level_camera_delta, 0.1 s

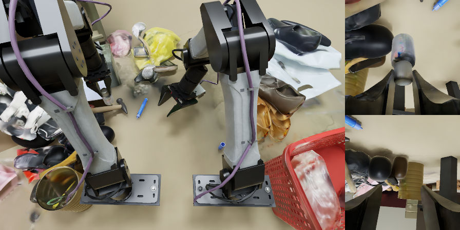R -31 605 373, -46 85 -24, 58 9 -81, 52. L -237 526 394, -2 100 1, 94 1 35, 22. Camera 743, -1 87 49, 100 1 0

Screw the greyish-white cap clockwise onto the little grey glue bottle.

R555514471496478491501 L463496514498503497490
